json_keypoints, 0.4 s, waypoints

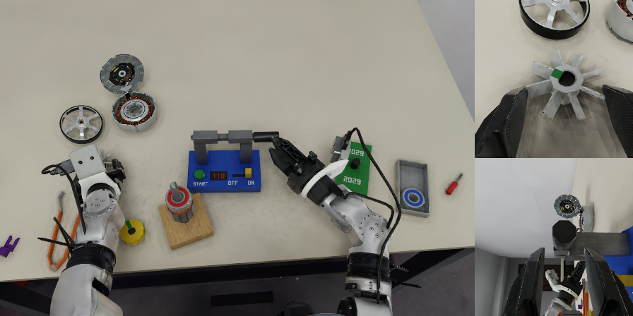R 391 -124 102, 89 46 0, 0 -1 -100, 35. L 476 211 23, 86 14 -49, 15 -99 -1, 60. Camera 60 31 687, 48 -12 -87, -25 -97 0
{"right": {"points": [284.1, -179.3, 102.4, 390.7, -124.1, 129.6, 390.8, -124.4, 75.0]}, "left": {"points": [372.3, 194.8, 82.4, 481.6, 171.3, 23.2, 469.4, 250.8, 23.7]}}

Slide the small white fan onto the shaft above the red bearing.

{"right": {"points": [284.1, -179.2, 102.2, 390.6, -124.0, 130.2, 390.8, -124.4, 74.0]}, "left": {"points": [345.9, 181.7, 82.5, 454.8, 161.9, 23.4, 443.6, 234.1, 23.8]}}
